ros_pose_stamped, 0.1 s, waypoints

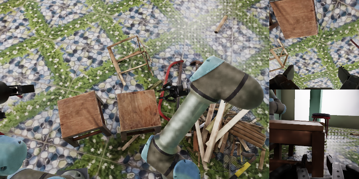R 452 -267 179, -3 99 -12, 100 4 5, 43. L 370 331 600, 46 -1 -89, 0 100 -1, 88. Camera 62 -62 1187, 40 -5 -91, -12 -99 0
right_pose: {position: {x: 0.4517, y: -0.2670, z: 0.1791}, orientation: {x: -0.507, y: -0.552, z: -0.473, w: 0.462}}
right_gripper: {position: 0.0432}
left_pose: {position: {x: 0.3696, y: 0.3306, z: 0.6002}, orientation: {x: -0.003, y: 0.971, z: -0.006, w: 0.238}}
left_gripper: {position: 0.0876}

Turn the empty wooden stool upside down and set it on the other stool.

right_pose: {position: {x: 0.4512, y: -0.2663, z: 0.1792}, orientation: {x: -0.508, y: -0.549, z: -0.473, w: 0.465}}
right_gripper: {position: 0.0433}
left_pose: {position: {x: 0.3632, y: 0.2972, z: 0.5685}, orientation: {x: 0.054, y: 0.976, z: 0.000, w: 0.209}}
